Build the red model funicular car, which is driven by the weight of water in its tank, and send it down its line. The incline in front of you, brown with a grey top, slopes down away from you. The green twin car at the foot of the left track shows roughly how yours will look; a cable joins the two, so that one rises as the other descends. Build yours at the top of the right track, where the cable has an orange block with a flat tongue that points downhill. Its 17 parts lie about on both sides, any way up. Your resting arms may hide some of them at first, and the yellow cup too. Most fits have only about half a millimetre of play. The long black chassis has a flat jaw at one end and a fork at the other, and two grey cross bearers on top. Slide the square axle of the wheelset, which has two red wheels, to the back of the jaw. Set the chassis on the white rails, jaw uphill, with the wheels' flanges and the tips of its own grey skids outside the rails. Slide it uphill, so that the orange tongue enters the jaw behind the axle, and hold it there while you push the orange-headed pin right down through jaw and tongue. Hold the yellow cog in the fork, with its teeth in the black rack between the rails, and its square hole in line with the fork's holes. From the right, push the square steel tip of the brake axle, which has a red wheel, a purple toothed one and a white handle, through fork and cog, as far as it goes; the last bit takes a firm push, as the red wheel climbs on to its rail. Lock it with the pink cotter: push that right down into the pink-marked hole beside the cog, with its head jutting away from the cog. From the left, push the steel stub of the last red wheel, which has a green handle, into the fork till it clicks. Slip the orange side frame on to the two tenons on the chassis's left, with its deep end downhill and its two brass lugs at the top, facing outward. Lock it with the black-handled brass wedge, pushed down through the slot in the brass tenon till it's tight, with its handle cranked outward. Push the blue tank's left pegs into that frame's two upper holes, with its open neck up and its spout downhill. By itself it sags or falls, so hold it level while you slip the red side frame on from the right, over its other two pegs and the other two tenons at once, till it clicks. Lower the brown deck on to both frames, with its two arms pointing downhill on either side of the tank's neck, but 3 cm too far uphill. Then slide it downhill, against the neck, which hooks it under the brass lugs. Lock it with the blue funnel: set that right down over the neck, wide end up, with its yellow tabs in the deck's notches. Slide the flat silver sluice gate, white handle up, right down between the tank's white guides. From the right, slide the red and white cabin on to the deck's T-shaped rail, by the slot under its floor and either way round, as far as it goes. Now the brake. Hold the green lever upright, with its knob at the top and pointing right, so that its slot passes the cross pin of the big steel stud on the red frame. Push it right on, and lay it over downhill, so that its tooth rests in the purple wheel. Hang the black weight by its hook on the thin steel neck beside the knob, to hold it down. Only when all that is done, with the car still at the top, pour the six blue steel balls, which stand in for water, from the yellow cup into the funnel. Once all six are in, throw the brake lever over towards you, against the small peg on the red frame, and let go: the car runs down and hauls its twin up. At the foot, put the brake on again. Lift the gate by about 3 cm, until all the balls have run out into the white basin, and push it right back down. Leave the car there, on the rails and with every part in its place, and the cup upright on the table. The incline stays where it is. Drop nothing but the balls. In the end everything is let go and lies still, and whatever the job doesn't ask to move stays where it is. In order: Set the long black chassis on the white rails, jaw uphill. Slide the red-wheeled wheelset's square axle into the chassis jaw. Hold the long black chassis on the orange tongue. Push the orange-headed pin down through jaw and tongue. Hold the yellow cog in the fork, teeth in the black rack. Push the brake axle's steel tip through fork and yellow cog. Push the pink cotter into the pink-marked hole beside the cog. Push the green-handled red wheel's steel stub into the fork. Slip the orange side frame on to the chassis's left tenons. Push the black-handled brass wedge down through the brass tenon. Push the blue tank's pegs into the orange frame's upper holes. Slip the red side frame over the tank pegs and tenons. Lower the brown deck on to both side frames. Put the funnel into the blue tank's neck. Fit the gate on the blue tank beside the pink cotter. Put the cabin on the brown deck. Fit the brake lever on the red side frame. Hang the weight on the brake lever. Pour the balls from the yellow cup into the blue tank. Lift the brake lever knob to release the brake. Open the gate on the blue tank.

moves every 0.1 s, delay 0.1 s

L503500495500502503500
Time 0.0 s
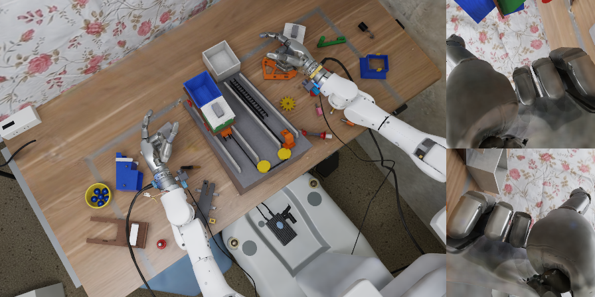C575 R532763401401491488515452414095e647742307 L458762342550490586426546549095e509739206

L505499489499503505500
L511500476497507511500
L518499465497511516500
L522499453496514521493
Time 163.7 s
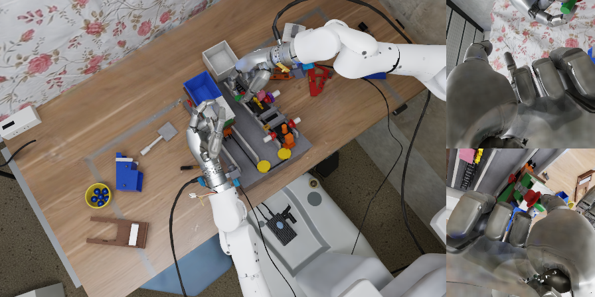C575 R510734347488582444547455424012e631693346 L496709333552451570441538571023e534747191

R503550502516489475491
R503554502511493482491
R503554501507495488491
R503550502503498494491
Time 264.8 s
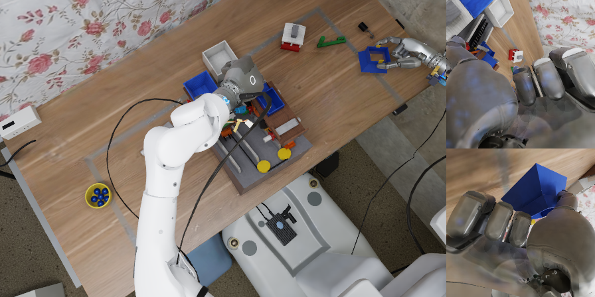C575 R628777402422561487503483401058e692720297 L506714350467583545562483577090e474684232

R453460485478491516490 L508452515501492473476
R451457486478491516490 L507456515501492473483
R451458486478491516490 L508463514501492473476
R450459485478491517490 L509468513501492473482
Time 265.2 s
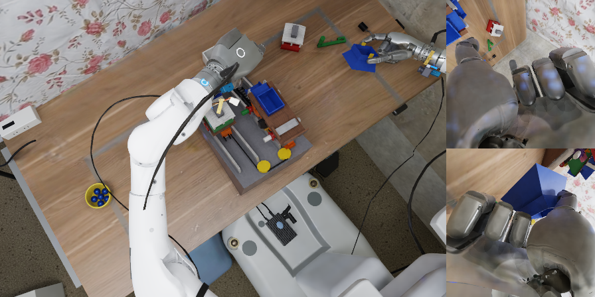C575 R608760395413529459524452416058e691718302 L511693356501589545539458582050e475683233

R450459485477491517490 L510476512500492472477
R451459485477491516490 L512481512500493472485
R451457486478491516490e481512513 L514487512500493471493
R450457485478491517490e477515512 L515490512500493469500
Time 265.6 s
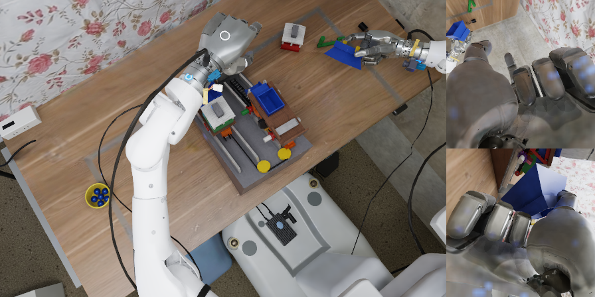C575 R592746390415497447543436436058e686719307 L514683360527584547514448584026e476689231

R449456485478492518490 L516497511500493471500
R450457485478492517490 L515502510500493473500e512537494
R450458485477491517490 L515505508500495476500e513535496
R450458485477491517490 L513505507500496478500
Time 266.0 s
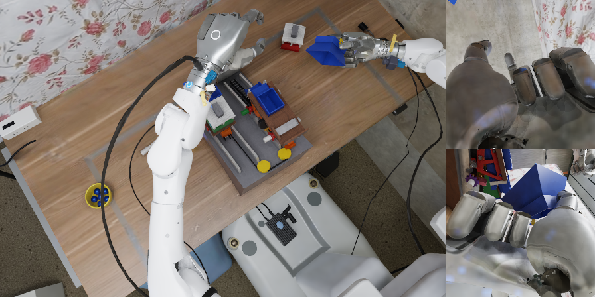C575 R571728383429454446567433468058e675726311 L520680366554565553481448583026e479701229

R450458484478491517490 L510505505500497483500
R451458484478491517490 L509504504500498487500
R454461485479492515490 L507503503500498491500
R458463486481493514490e460521496 L505502502500499494500
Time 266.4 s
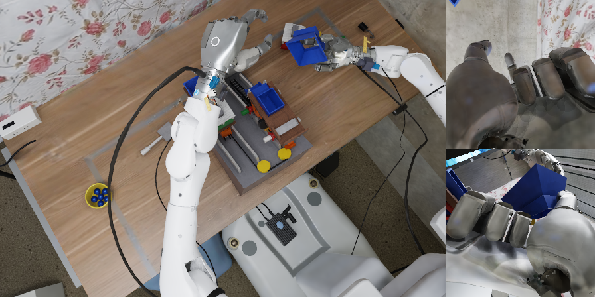C575 R554714378446427457582443494058e664732313 L522682368562554556469452582026e482708228

R464468487484494512490e463518494 L503500500
R470471489486494512490
R477477493489496509490
R480484493491496506490
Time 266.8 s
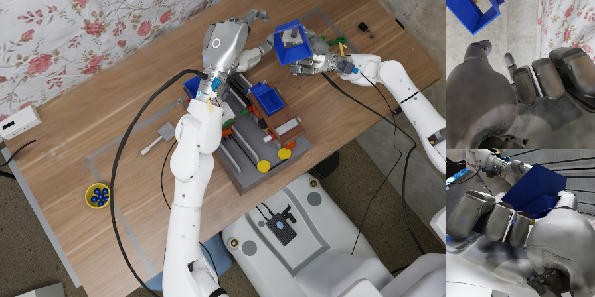C575 R541703373463412472590458512058e651739311 L523682368564552556467453582026e483710228

R487489495494498504490
R491492497497499503490
R495496498
R497498499
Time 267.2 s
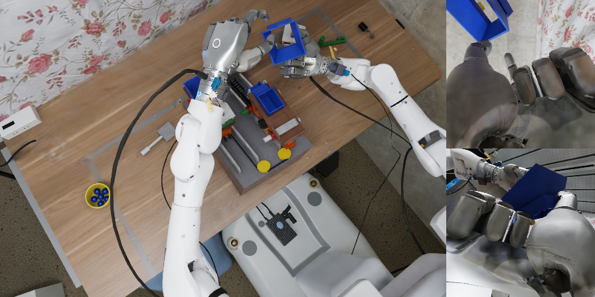C575 R536699372468408478592464518058e646740310 L523682368564552556467453582026e483710228

hold
hold
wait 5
L507506504
L512510507
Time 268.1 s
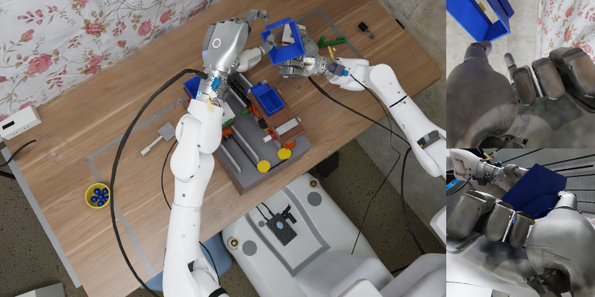C575 R536699372468408478592464518058e646741310 L524682368564552556466453581026e483710228

L513512507501500500500
L509511507
L508509506
L507508505
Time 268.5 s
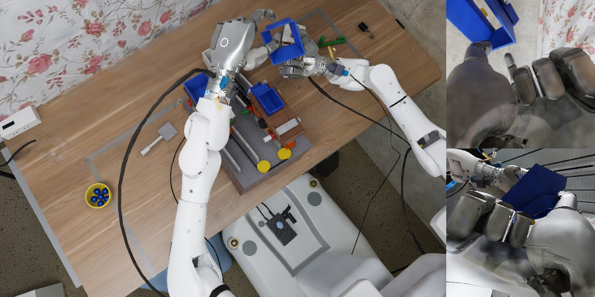C575 R536699372468408478592464518058e646741310 L528685371564551557466452581026e485712231

L505505504
L504505504
L504505505
L505505505
